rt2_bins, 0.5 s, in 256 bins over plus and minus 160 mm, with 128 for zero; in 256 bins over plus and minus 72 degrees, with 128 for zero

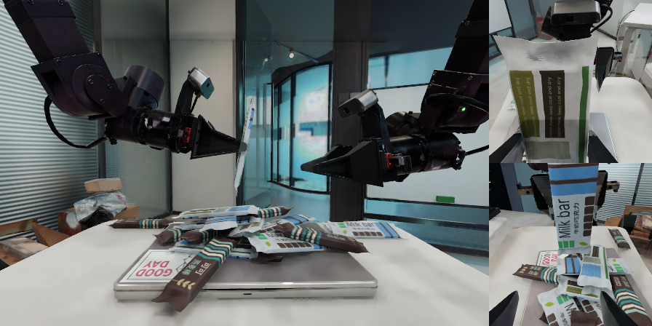R 303 -113 156, 1 99 -14, 100 -1 -3, 63. L 318 3 188, 5 -98 -19, -100 -5 -3, 49. Camera -34 -11 181, 100 1 -5, 1 -100 0

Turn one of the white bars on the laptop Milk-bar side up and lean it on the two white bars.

0 136 163 127 138 129 128 76 132 140 124 110 133 126 235
